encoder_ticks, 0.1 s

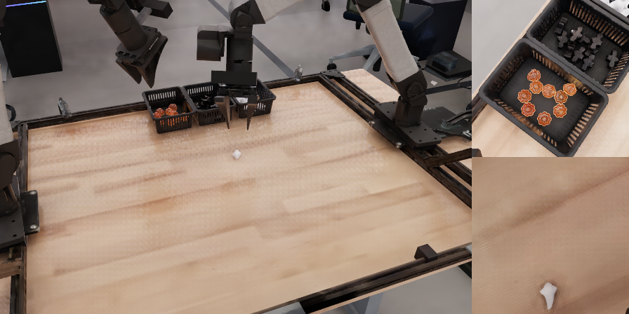R joints -10 123 97 -59 -24 -78, 90 -50 73, -37 18 -91, 46 89 -1, 42. L joints 31 101 81 -40 1 1, 238 134 148, 28 -41 -87, -82 -58 1, 38. Camera -727 264 595, 77 -29 -57, -35 -94 0
1931,3446,3148,1373,1777,1158,42,2401,3199,2964,1597,2063,2057,38

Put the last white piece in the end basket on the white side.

1927,3442,3149,1372,1783,1152,42,2403,3185,2962,1584,2053,2049,39
